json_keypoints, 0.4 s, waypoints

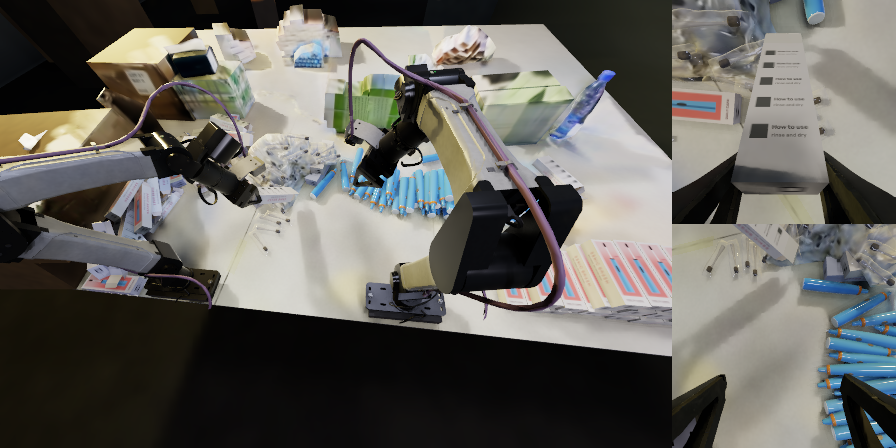R 243 -186 257, 16 53 -83, 95 -32 -2, 78. L 231 132 157, 34 -21 -91, -59 -81 -3, 49. Camera -157 -176 656, 52 9 -85, 10 -99 -5
{"right": {"points": [224.2, -249.6, 356.5, 196.7, -170.2, 257.6, 290.0, -201.6, 255.6]}, "left": {"points": [189.3, 157.2, 266.3, 210.3, 103.9, 155.4, 250.8, 159.8, 157.6]}}

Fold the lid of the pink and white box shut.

{"right": {"points": [231.7, -219.7, 339.3, 185.9, -145.5, 243.9, 281.5, -151.8, 241.3]}, "left": {"points": [210.2, 137.0, 283.5, 209.5, 69.7, 178.5, 268.4, 103.1, 178.5]}}
